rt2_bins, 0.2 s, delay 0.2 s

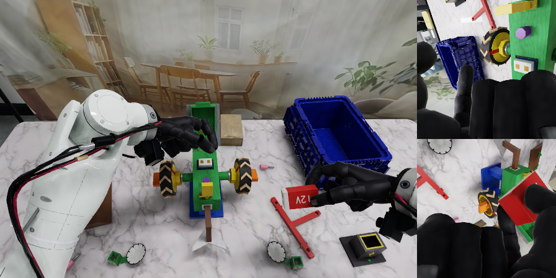R 347 -215 271, -11 94 -32, -80 11 60, 22, tips -14 -141 196, -3 -164 188, -30 -137 94, -13 -136 82, 2 -128 80. L 456 -16 283, -45 -85 -27, 72 -16 -68, 38, tips -39 142 188, -27 181 184, -29 139 86, -18 136 76, 1 130 70. Camera 86 -10 715, 68 0 -73, -1 -100 0

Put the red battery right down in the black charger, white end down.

0 124 109 122 108 122 147 219 128 128 128 128 128 128 128 128 128 128 128 128 128 128 128 128 128 128 128 128 128 142 128 128 128 128 128 128 128 128 128 128 128 128 128 128 128
